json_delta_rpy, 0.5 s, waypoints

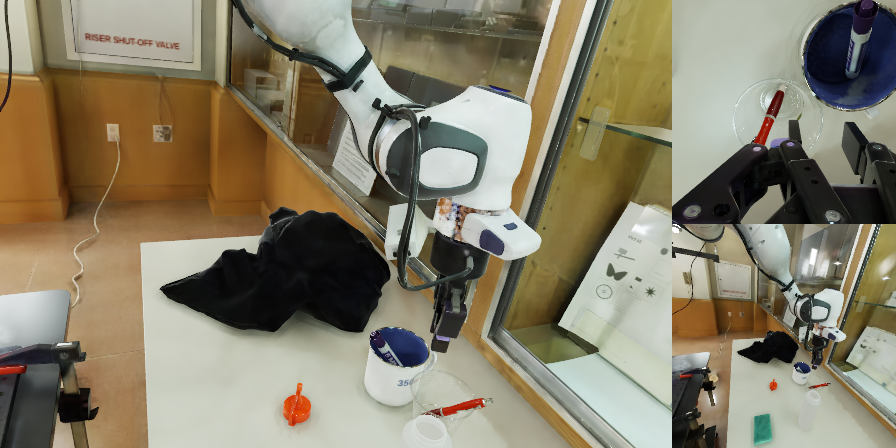R 688 -68 149, 1 -1 -100, 56 83 0, 37. Camera 284 -464 545, 43 81 -41, 90 -42 12

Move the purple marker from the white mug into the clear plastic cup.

{"arm": {"position": {"x": -46.0, "y": 71.8, "z": 1.6}, "rotation": {"roll": 0.4, "pitch": 0.4, "yaw": 19.5}}}
